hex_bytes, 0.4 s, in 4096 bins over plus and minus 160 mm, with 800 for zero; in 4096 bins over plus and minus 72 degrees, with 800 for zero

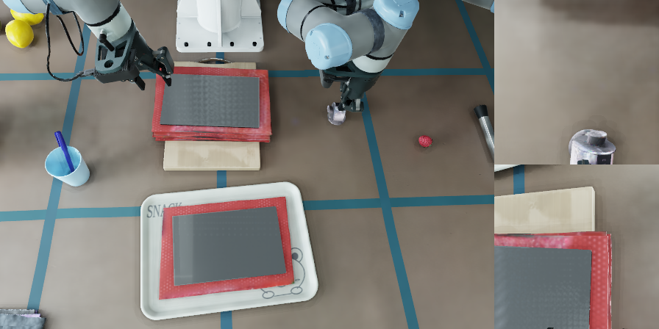R -186 685 519, 27 96 0, -96 27 0, 66. L 278 732 501, 0 100 0, -6 0 100, 1. Camera 799, 4 91 41, 100 -5 0

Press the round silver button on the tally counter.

8008008008008008004207FC7FD807800800800FF4
